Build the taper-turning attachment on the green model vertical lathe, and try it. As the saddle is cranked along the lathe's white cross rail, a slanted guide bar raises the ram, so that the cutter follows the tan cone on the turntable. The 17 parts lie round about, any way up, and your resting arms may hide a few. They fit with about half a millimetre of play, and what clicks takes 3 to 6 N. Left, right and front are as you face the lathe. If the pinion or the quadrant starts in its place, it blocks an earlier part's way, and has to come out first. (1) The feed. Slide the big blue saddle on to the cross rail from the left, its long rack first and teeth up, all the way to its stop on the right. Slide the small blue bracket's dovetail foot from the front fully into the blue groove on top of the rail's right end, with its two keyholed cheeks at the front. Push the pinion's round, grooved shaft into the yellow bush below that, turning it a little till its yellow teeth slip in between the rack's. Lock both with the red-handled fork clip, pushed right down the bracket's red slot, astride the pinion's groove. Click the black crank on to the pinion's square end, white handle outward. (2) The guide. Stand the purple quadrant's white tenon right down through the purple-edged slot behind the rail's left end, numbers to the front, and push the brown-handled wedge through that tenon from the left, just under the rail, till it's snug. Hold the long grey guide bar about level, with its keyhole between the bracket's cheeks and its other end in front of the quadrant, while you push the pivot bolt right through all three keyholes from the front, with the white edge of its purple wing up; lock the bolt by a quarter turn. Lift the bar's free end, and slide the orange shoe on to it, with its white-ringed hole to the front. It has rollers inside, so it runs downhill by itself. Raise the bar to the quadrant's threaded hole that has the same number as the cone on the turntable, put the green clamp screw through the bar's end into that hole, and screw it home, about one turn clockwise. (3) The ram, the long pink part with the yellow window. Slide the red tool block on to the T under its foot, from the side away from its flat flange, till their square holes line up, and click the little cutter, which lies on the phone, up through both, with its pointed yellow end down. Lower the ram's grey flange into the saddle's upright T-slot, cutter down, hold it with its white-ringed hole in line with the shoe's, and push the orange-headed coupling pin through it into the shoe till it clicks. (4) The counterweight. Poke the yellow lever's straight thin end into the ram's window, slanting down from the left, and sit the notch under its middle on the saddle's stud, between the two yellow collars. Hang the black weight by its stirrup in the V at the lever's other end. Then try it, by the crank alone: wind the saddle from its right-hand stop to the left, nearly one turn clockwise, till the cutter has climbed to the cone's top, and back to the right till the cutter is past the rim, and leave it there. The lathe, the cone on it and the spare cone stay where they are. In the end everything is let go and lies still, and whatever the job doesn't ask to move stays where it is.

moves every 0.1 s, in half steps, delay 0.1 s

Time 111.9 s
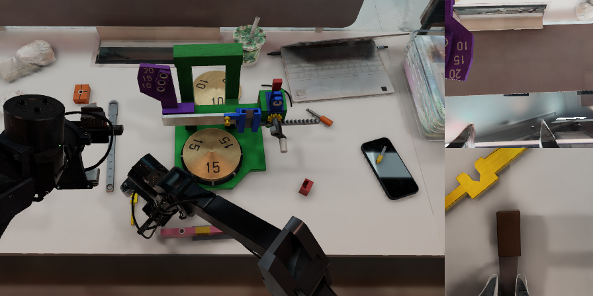C561 R465716327473594522559498581010 L445628339500552585400504498044

R500500502500500500490
R502500502500502500490
R500500502500500500490
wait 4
R501478492498494498490
R501456482494486498490
R516430493492474507490
R531410508493464515490
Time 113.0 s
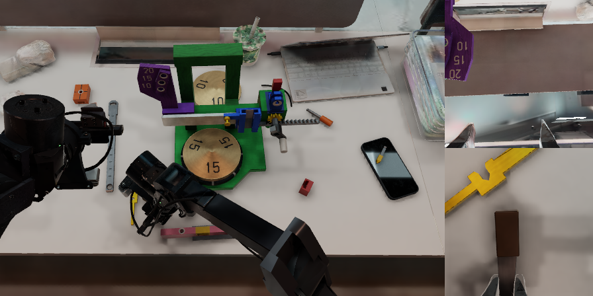C561 R465710325472594517552500585010 L445628339500552585400504498044

R548386529502456524490 L521498511504500476490
R559376536508450530490 L540494523509500453490
R562378528516442535490 L554500534510500439492
R565386520521438539490 L557508536506500433500
R565406514529440538490 L559512536501500428500
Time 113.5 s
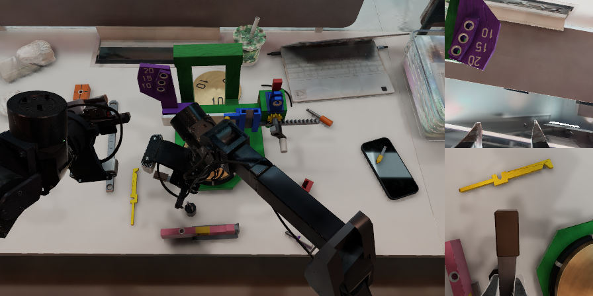C561 R480683333446584507517502599010 L452628344516546587406535498032

R565424512533446538490 L563514536499502422500
R556446504532454532490 L562514532496502418500
R550456499530462528490 L560512528492504416500
R542464495526470524490 L558508522488506417500
R534468494521476521490 L557508518486508419500
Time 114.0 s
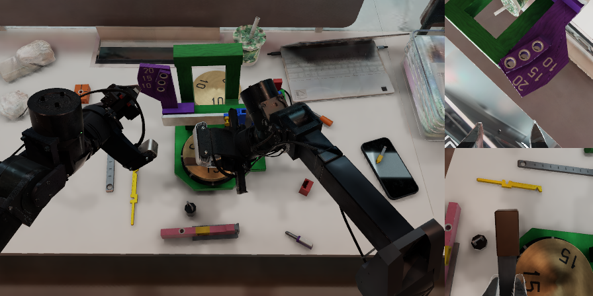C561 R496671335427568504488481597010 L466634351542534584443582495032

R526476494515484517490 L555508512481510421500
R522480495511490513490 L551508507479512421500
R510484493505494510490 L546508499475516424500
R500486494503496508490 L546508495473518426500
R495490492500496506490 L543510487467522428500
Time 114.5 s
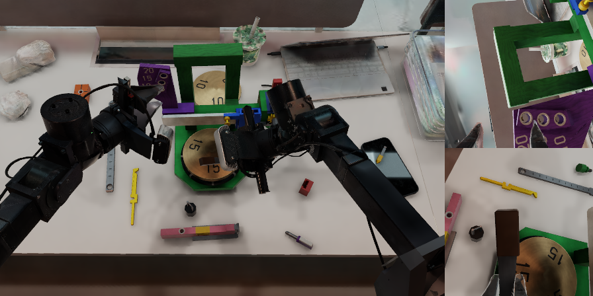C561 R501669334423563504483473595010 L476639353564518575497598479032

R496490494500496506490 L539512481465524430500
R496488494500498506490 L534514474461528434500
R496488494 L532516468458530437500
R496492496 L527520458454534443500
R498496498 L523524450452536447500
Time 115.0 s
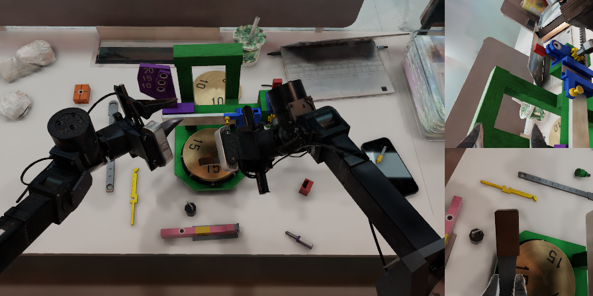C561 R500668334421561504483472594010 L484645347583502556535577446032

L516530447453536455500
L510532445453534461500
L504538448458530469500
L501542450464528476500
L497544456471522484500
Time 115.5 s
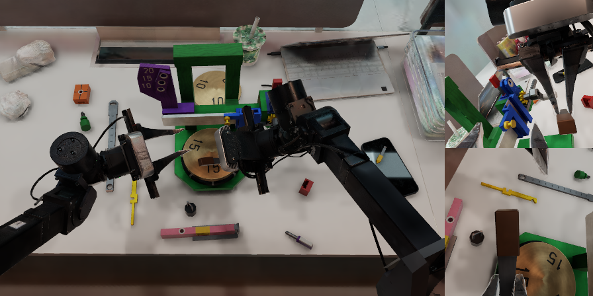C561 R500667334421561504483472594010 L486655335593494535535541416032

L495542460475518490500
L496538468480512493500
L496534474484508495500
L497516486492504499500
L499504492
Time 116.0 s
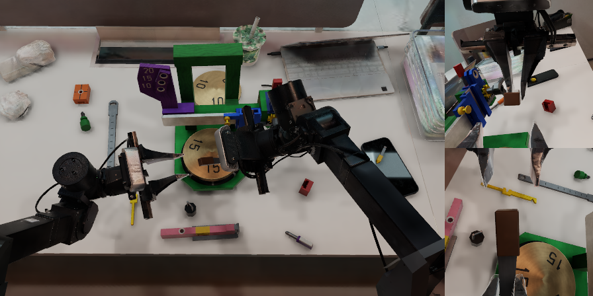C561 R500667334421561504483472594010 L485664329596494528529526408032

L500500496
hold
hold
L500500496
hold
hold
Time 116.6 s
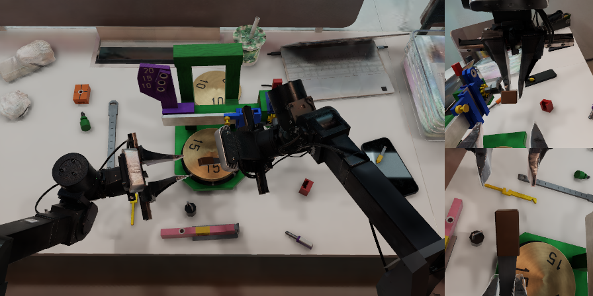C561 R500667334421561504483472594010 L485664329596494528528525408032

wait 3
L521498509501498508500
L541496519503494516500
L550498521503494514500
L545504515501496508500
L535504510
L527504508500500502500
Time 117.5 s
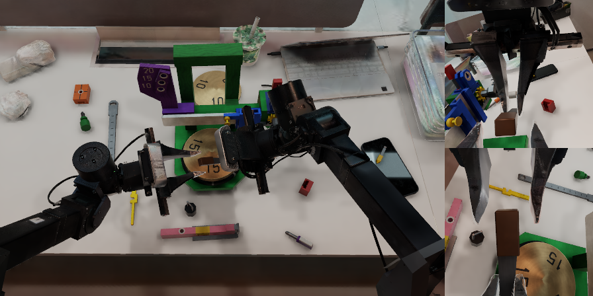C561 R500667334421561504483472594010 L495663331596501529527528408032

L515502507
L506500506
L502500506500498500474
L502500506500498500474
L502500504500500500488
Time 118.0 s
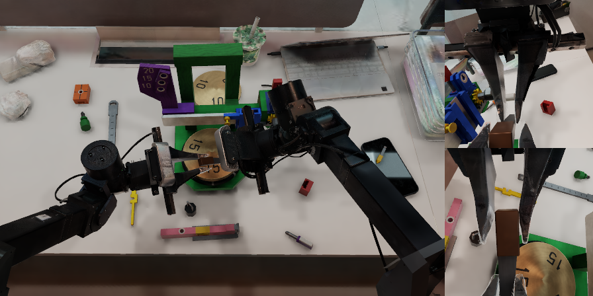C561 R500667334421561504483472594010 L497664331596501529527528408014

L502500502502500500492
L502500502500500500492
L500500502500500500492
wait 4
R500500500500500500514
R500500500500500500511
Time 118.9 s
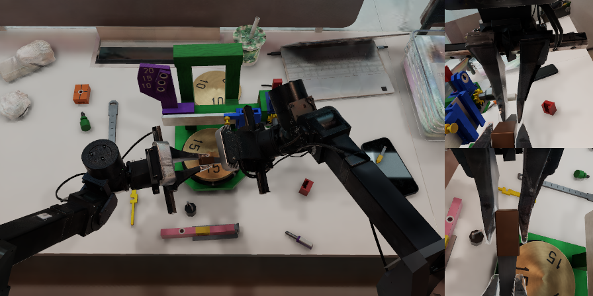C561 R500667334421561504483472594012 L497664332596501528527528408014

R500500500500500500507
hold
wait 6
R521490489494498496500 L495492486494500500490
R543478481490498495500 L488486473486500503490
R546450469492500497500 L479468453486498503490
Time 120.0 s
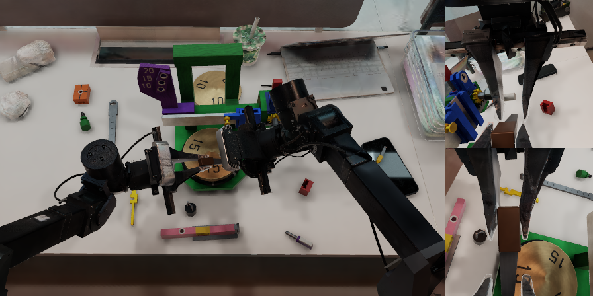C561 R503665332422562502482475595020 L496662329596502528527526407014

R539428461496502498500 L474458442486498501490
R518414445500502500500 L469454428486498499490
R505416429500500502500 L465458420482498497490
R499430430 L460462415478498494490
R502440436500500500500 L456464415477498490490
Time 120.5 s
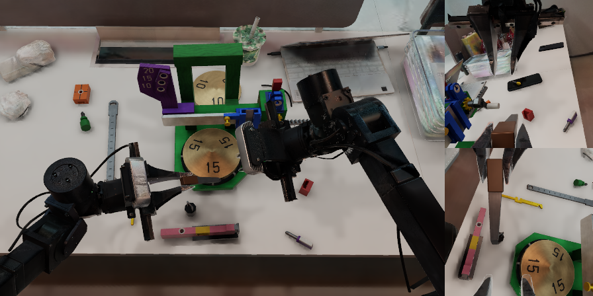C561 R508645320421561503483474595020 L488649311596502529528518406014

R504456446 L452482447459494483490
R505464454500500498500 L450498479442492478490
R504474468502500498500 L453514513428488475490
R504480476 L460516529428490473490
R503492490 L459520543428490471490
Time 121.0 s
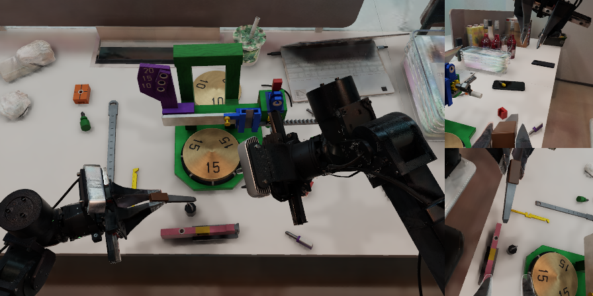C561 R508636309420560502482472594020 L477647307593500537536479409014

L457522547428490471490
R502506504 L453524547428490469490
R502506504 L451528547430490467490
R502506504 L447528550430490467490
R500504502 L443528550431490465490
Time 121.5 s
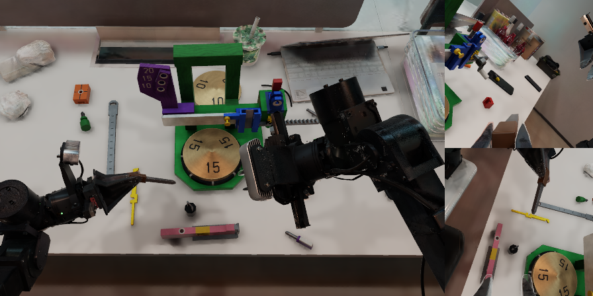C561 R509635308421561503482472594020 L464655320588502547531421447014

L438528560433488462490
L435528571435486462490
L440532584446488468490
L446536594456490473490
L467542602473494482490
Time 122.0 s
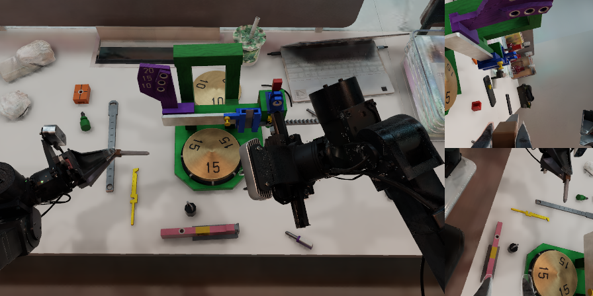C561 R509635308421561503483472595020 L449664339583505556509401495014

L483544605485496489490
L499548598494498494490
L504550592496498496490
L509552576
L510552565498498498490
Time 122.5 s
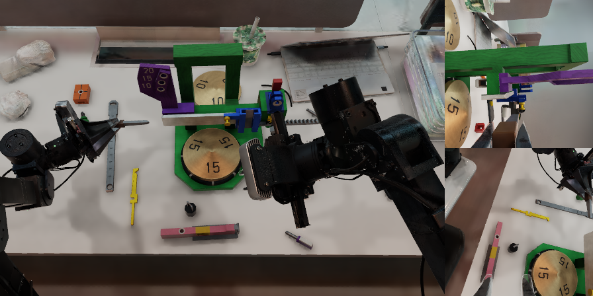C561 R509635308421561503483473595020 L448677363583505556503400504014

L513546551498498498490
L513540541
L520522523500500498490
L525508508
L518498501
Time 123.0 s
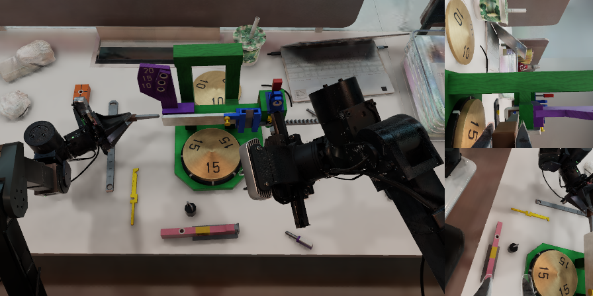C561 R509635308421561503483473595020 L452685371583505556502400506014

L506498502
hold
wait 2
L502500500
L506500498500498502490
L508502497
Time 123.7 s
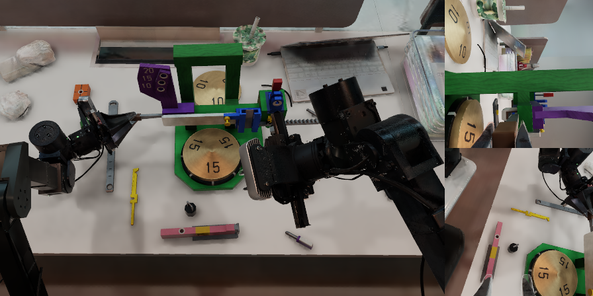C561 R509635308421561503483473595020 L453685371583505556502400506014

L510500497
L508498499
L508498499
L508496499
L508496499
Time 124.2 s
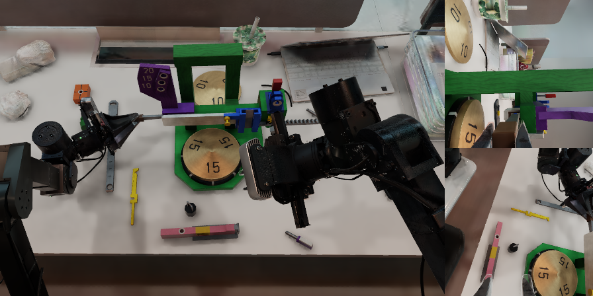C561 R509635308421561503483473595020 L455686371582506556503400506014

L508498499
L508498499
L508498499
L508498499
L510496497
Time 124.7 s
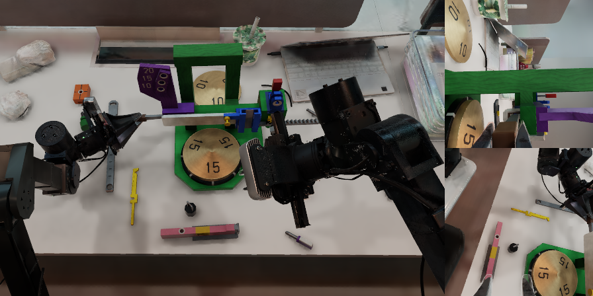C561 R509635308421561503483473595020 L456686371582506556503400506014

L510498497
L514498497
L516496497
L514496497502502502490
L514496497
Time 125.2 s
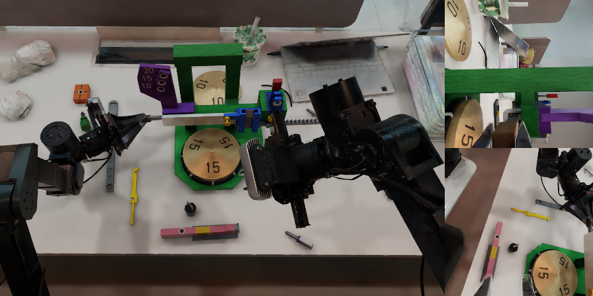C561 R509635308421561503483473595020 L459686370582506556503400506014

L516496497
L516494497
L516496497
L518496497
L516496497
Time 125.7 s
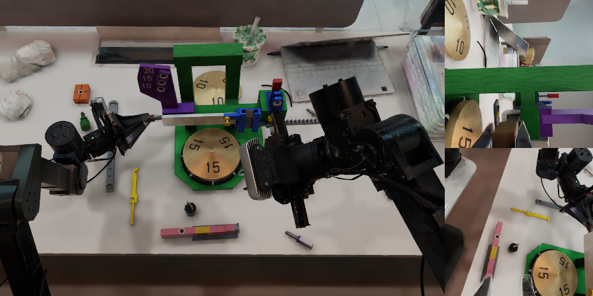C561 R509635308421561503483473595020 L461686371582506556503400506014

L516496497
L518496497
L518498497
L516498499
L516498501500500500490
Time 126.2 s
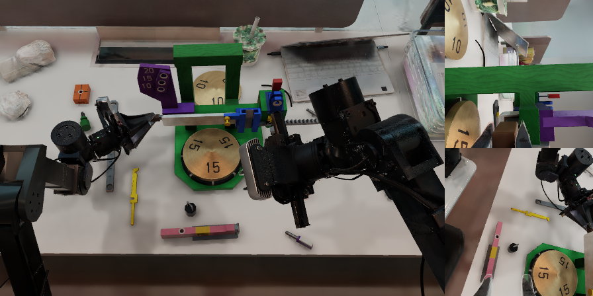C561 R509635308421561503483473595020 L464686371582506556503400506014

L516498501
L510498501
L504498502
hold
hold
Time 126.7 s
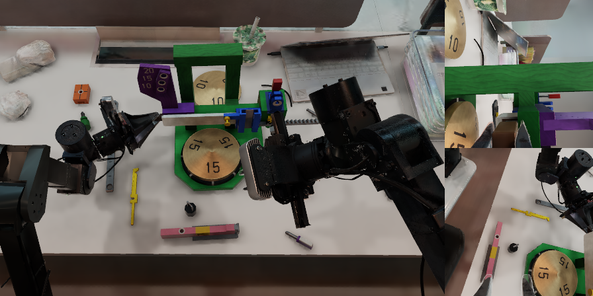C561 R509635308421561503483473595020 L466685371582506556503400506014

L508500497
L512500495500502500490
L516500493500504500490
L517500489
L519500489500506500490
L523500486500510500490
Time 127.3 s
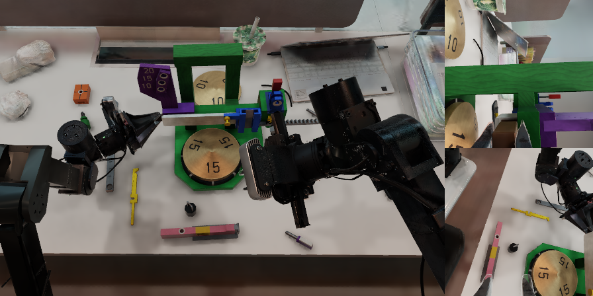C561 R509635308421561503483473595020 L467685371582506557503400506014

L527500482500512500490
L533500480500514500490
L537498477500516500490
L537500477500516500490
L535500478500516500490
L529500480500514500490
L523500484500512500490
L519500487500510500490
L515500489500506500490
L510500493
L506500498500502500490
L504500498
L504500498
L504500498
L504500498
L504500498
L504500498
L504500498
L504500498
L504500498
L504500498
L504500498500500500514
L504500498500500500509
L502500498500500500505
L492500503
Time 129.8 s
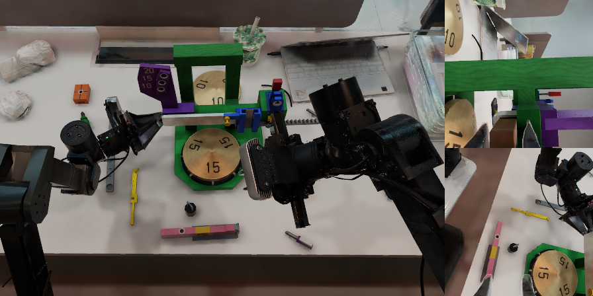C561 R509635308421561503483473595020 L469685370583506555503400506023

L492500503
L494500502
L496500502
hold
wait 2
R513512519502508502500 L474508496498494504500
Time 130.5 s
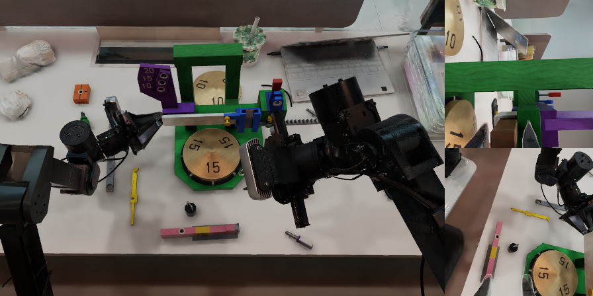C561 R509635308421561503483473595020 L469685370583506556503400506023

R525526536504514506500 L449516489499488508500
R547548545500524506500 L443516484503476520506
R561562542496528504500 L451518481506468532506
R576578531492532505500 L458526479505464548509
R584590524492534505500 L462534476506462562506
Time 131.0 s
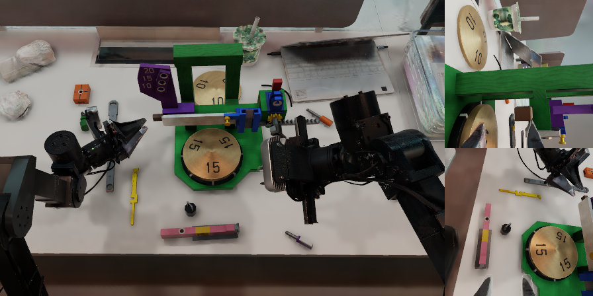C561 R521650317423561516502477597020 L457689366567518572520402506031

R587594512492534505500 L462548474503466570500
R584596502492534507500 L458556473497472574500
R581596488492534507500 L452558473493480577500
R579598479494534506500 L450556473489486579500
R570594467494532506500 L448552473485492579500
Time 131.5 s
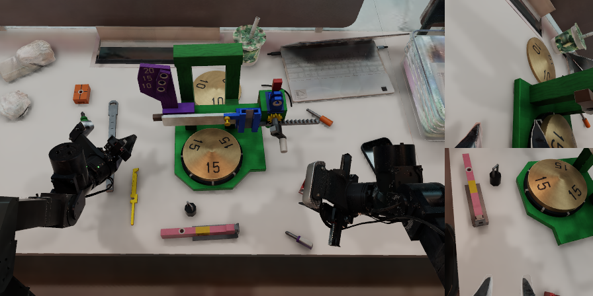C561 R543676315429563533532487594020 L447699360531548582569429516033

R562590462492530507500 L446546476483496579500
R547578459494526506500 L452534479483500571500
R539570457494524506500 L459522483484504565500
R529558460496520506500 L465512484486506555500
R522550464496516506500 L471508486485506547500
